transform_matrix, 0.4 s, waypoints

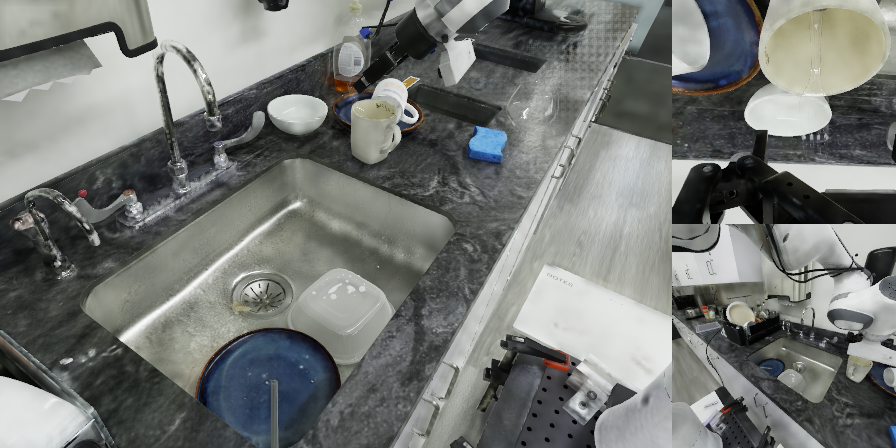R 639 -296 165, 63 9 -77, -13 99 0, 88. Camera 210 443 519, 42 -64 -65, -81 -58 5
matrix: -0.761 -0.133 0.635 0.639 -0.101 0.991 0.086 -0.296 -0.640 0.001 -0.768 0.165; gripper: 0.088

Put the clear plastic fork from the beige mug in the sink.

matrix: -0.759 -0.131 0.638 0.674 -0.103 0.991 0.081 -0.294 -0.643 -0.004 -0.766 0.131
